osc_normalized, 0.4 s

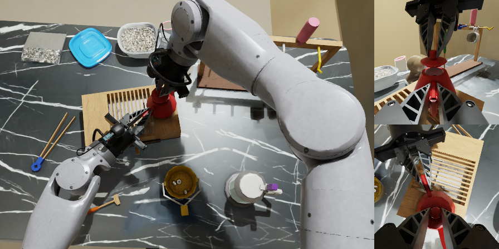R 472 56 166, -22 36 -91, 87 49 -1, 15. L 430 88 119, 78 -61 -14, -62 -79 0, 9. Camera 164 3 854, 30 -3 -95, 3 -100 4

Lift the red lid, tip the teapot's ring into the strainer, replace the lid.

[0.004, 0.001, -0.042, 0.000, 0.000, 0.000, 1.00, 0.000, 0.000, 0.000, 0.000, 0.000, 0.000, 1.00]
